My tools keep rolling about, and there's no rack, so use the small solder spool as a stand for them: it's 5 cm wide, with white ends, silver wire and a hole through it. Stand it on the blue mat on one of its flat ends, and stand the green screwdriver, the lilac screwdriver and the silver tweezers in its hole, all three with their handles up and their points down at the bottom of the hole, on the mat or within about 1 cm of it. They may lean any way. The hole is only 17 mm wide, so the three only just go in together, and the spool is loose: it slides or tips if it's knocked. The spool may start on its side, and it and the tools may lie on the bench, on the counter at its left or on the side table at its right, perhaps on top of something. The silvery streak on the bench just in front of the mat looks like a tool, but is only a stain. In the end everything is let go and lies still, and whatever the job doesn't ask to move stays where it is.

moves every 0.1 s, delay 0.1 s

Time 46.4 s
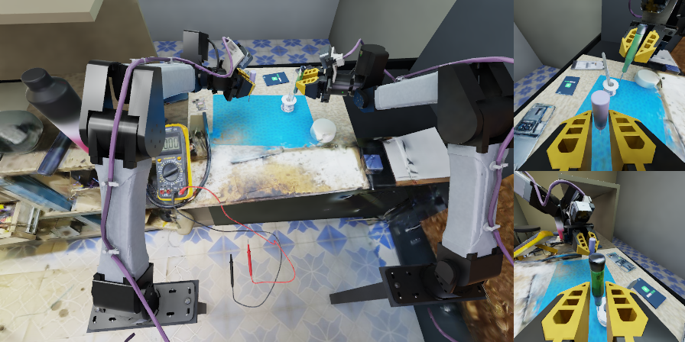C560 R532611393403511522522495597015 L504621395584539538543497410016

R502489505507497503500
R502492504506497503500
R503495501504498502500
R504493500504498502500
R504490499505498502500
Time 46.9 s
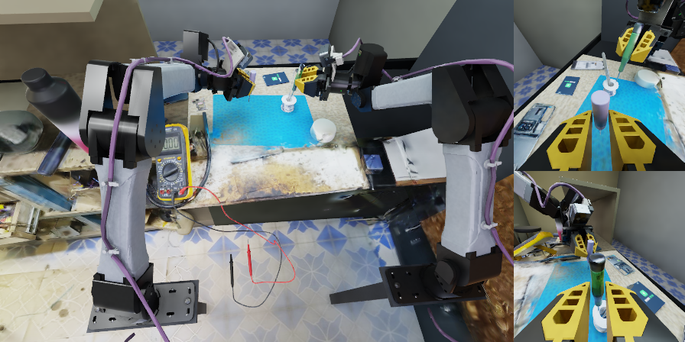C560 R531611395403509522521493597015 L504621395584539538543497410016

R504490499505498502500
R504490499505498502500
R504491499505498502500
R504491499505498502500
R504491499505498502500
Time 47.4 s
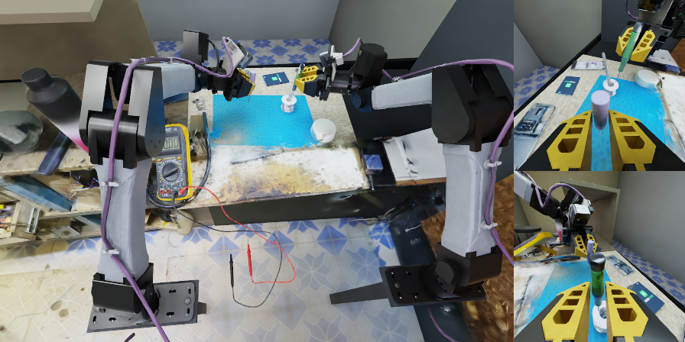C560 R531611395403509522521493597015 L504621395584539538543497410016

R504492499504498502500
R504492499504498502500
R504492499504498501500
R504492499504498501500
R504493499504498501500
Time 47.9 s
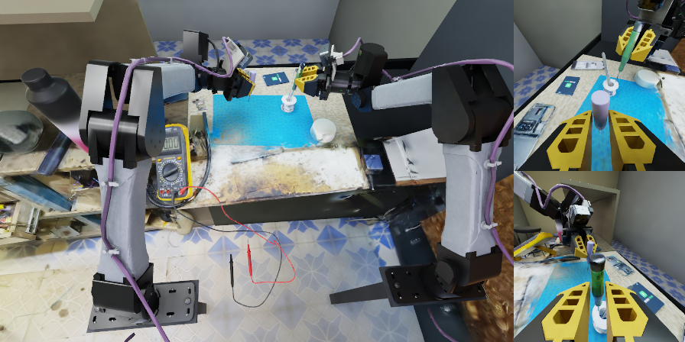C560 R531610395403508522521493597015 L504621395584539538543497410016

R504493499504498501500
R504492499504498501500
R504492499504498501500
R504492499504498501500
R504492499504498501500
R504493499504498501500
R504493499504498501500
R504493500504499501500
R504493501504499501500
R504493501504499501500
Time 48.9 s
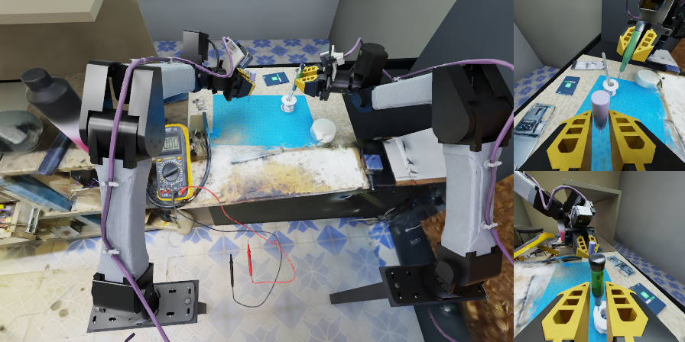C560 R531610394402508520520493598015 L504621395584539538543497410016

R504493502504500501500
R504494502504500501500
R504494502504500501500
R503495501504500501500
R503495501503500501500
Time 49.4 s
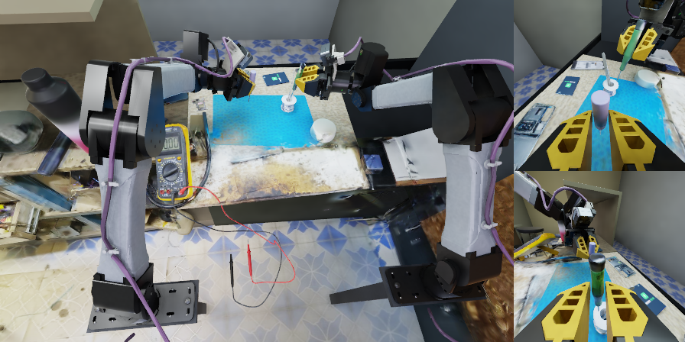C560 R531610394402508520519492598015 L504621395584539538543497410016

R503495501503500501500
R504496501
R503496501
R503497503
R502498504502501502500
R502499506502502502500
R502500506501502503500
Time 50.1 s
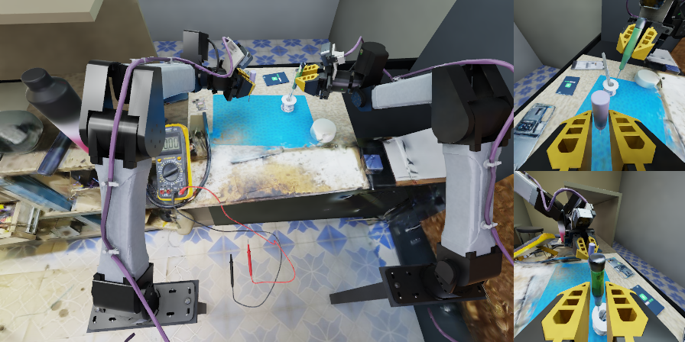C560 R531609395402507520519491598015 L504621395584539538543497410016

R502500507501503503500
R501500508501503503500
R501499509501504503500
R501498509501504503500
R501498509501505503500
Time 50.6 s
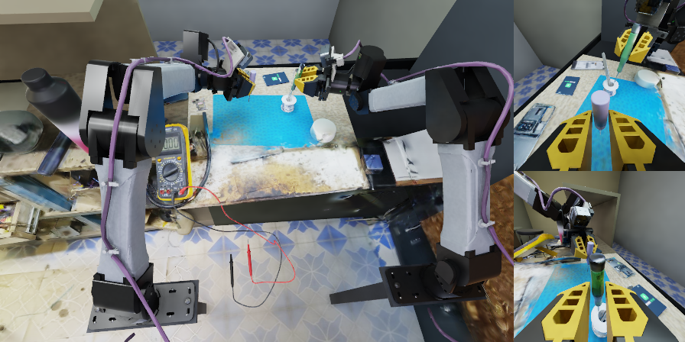C560 R531611396402505520520493598015 L504621395584539538543497410016

R500499509501505503500
R500498508501504503500
R501498507501504502500
R501497506502503501500
R501496506502503501500
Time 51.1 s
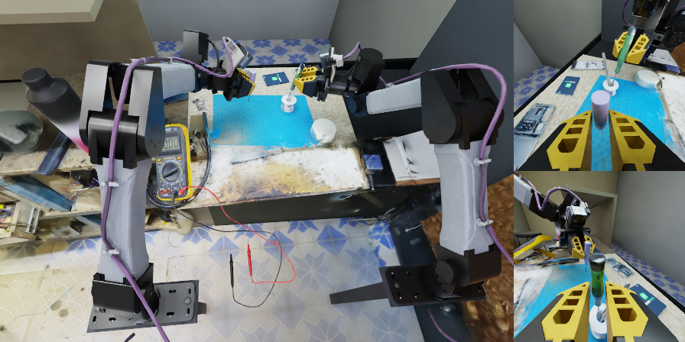C560 R531612397402503522522494597015 L504621395584539538543497410016

R501496505502503501500
R501497505502503501500
R501498505501503501500
R501498505501503501500
R501498505501503501500
R501498505502503501500
R501498504502503501500
R501498504501503501500
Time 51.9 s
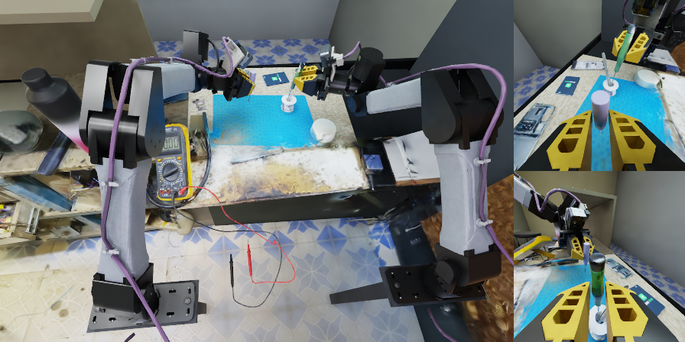C560 R531611397403502523522493597015 L504621395584539538543497410016

R501499503
R501499503
R501500503
R501500503
R501500503
R501500502
R501500502
R501500502
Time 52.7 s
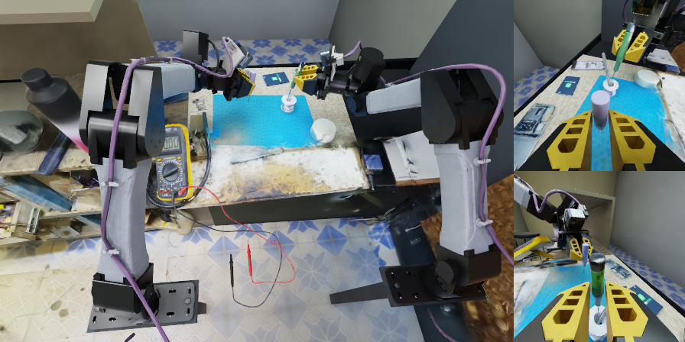C560 R531611398403502524523493597015 L504621395584539538543497410016

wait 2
R500502502
R499504502
R499506502
R500506502499501499500
R500505502
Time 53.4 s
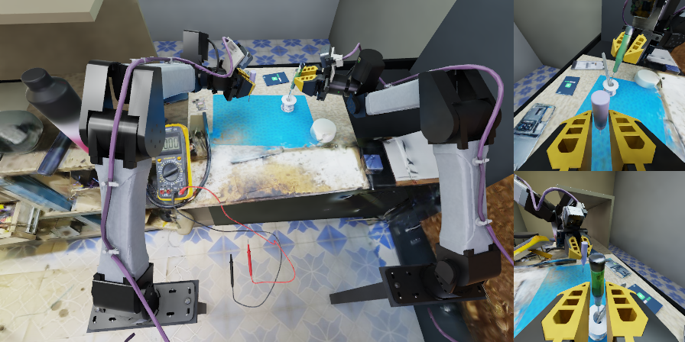C560 R531613398403502524524494597015 L504621395584539538543497410016

R500504501
R500507501
R501510501498500499500
R500512501
R500511501
R500507500
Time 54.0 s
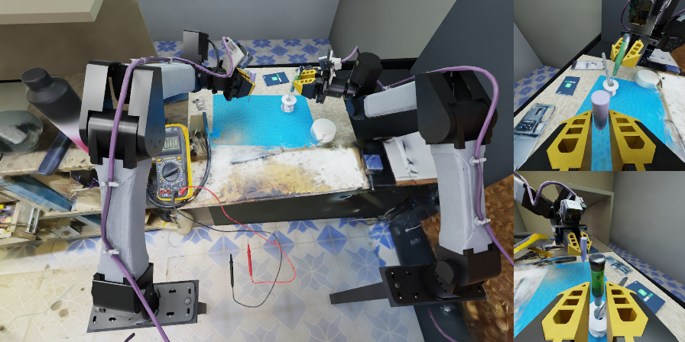C560 R531616398403503524524496597015 L504621395584539538543497410016

R500506500499500499500
R500507500
R499507500
R500509500498500499500
R500510500
